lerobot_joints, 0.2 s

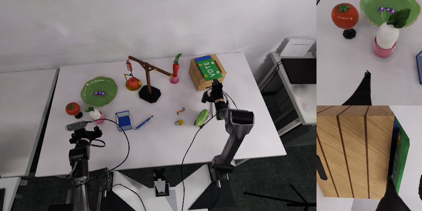R joints -13 110 -40 -9 -63 -86, 473 -364 149, 100 -6 -6, 6 -1 100, 33. L joints 11 35 -32 4 42 -6, 208 342 204, 73 17 -66, 22 -98 -1, 76. Camera -148 1 1034, 49 -1 -87, -7 -100 -3
{"right_j1.pos": -13.1, "right_j2.pos": 110.5, "right_j3.pos": -40.2, "right_j4.pos": -9.3, "right_j5.pos": -63.0, "right_j6.pos": -85.8, "right_grip.pos": 33, "left_j1.pos": 11.1, "left_j2.pos": 34.6, "left_j3.pos": -31.5, "left_j4.pos": 4.4, "left_j5.pos": 41.7, "left_j6.pos": -5.5, "left_grip.pos": 77}

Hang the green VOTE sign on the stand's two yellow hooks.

{"right_j1.pos": -12.5, "right_j2.pos": 112.4, "right_j3.pos": -44.2, "right_j4.pos": -8.8, "right_j5.pos": -60.9, "right_j6.pos": -85.8, "right_grip.pos": 32, "left_j1.pos": 11.1, "left_j2.pos": 34.6, "left_j3.pos": -31.5, "left_j4.pos": 4.4, "left_j5.pos": 41.7, "left_j6.pos": -5.5, "left_grip.pos": 77}
